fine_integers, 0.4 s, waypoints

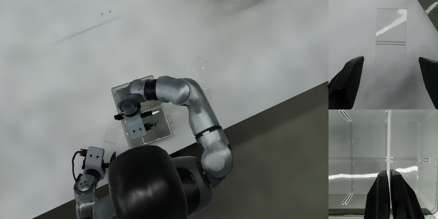R 186 21 46, -40 4 -92, 8 100 1, 2. L 142 166 44, 49 -36 -79, -58 -82 1, 64. Camera 117 -45 864, 10 -5 -99, -39 -92 1
18633,2138,4615,-1076,-27256,-330,159,14180,16551,4351,26650,-8432,9045,6408

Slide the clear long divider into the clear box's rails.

18809,2026,3960,-1100,-27274,-336,0,14172,16548,4350,26647,-8428,9043,6414
